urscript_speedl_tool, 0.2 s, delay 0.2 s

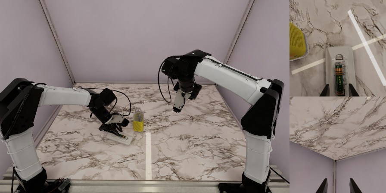R 217 414 502, 35 84 42, -78 1 63, 30. L -120 584 407, 54 82 -19, -36 1 -93, 26. Camera 636, 1 65 76, 100 -2 0

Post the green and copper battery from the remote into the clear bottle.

speedl(in_tool([0.000, 0.000, 0.000, 0.00, 0.00, 0.00]), a=5) # right
rq_move(173) # right
speedl(in_tool([0.001, 0.000, -0.002, -0.02, -0.01, -0.01]), a=5) # left
rq_move(187) # left
